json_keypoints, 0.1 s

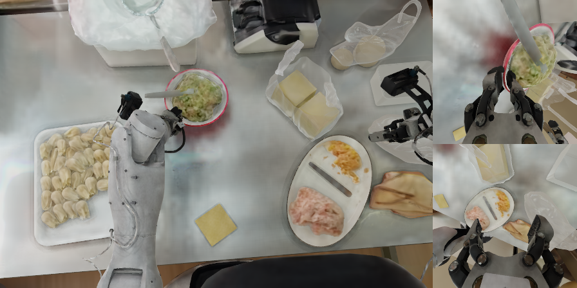R 448 -380 192, 26 28 -92, 36 -91 -18, 104. L 562 116 65, 49 -25 -83, 61 -59 53, 5. Camera 191 38 1005, 30 -2 -95, -8 -100 0
{"right": {"points": [417.2, -414.1, 302.5, 425.9, -323.8, 202.6, 470.9, -436.7, 180.8]}, "left": {"points": [503.8, 146.5, 165.3, 570.1, 108.6, 71.9, 554.9, 123.4, 58.5]}}

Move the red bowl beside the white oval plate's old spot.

{"right": {"points": [417.3, -414.1, 302.5, 425.7, -323.5, 202.7, 471.1, -437.1, 180.7]}, "left": {"points": [486.5, 146.0, 173.2, 544.7, 97.8, 79.5, 535.2, 111.7, 68.6]}}
